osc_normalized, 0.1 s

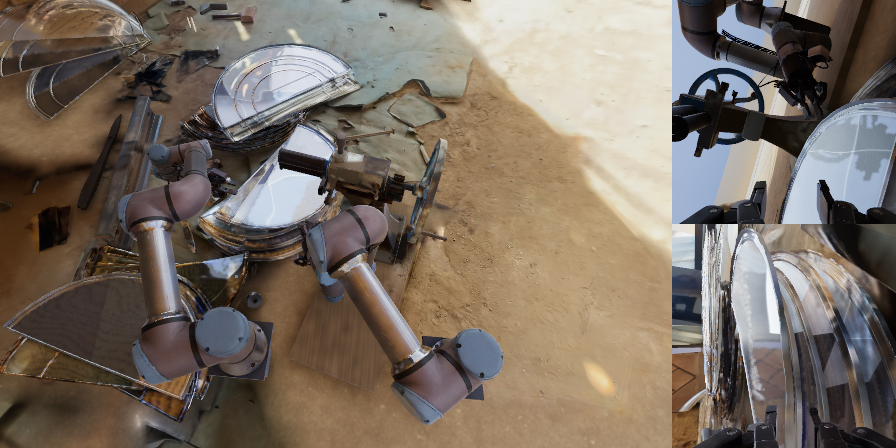R 510 207 103, 79 44 -42, -37 -20 -91, 27. L 631 492 174, -13 -99 -9, -25 12 -96, 43. Camera -185 34 1357, 50 2 -87, 8 -100 2

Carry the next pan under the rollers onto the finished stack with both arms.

[0.016, 0.007, -0.014, 0.000, 0.000, 0.000, 0.41, 0.001, -0.003, 0.000, 0.000, 0.000, 0.000, 0.01]
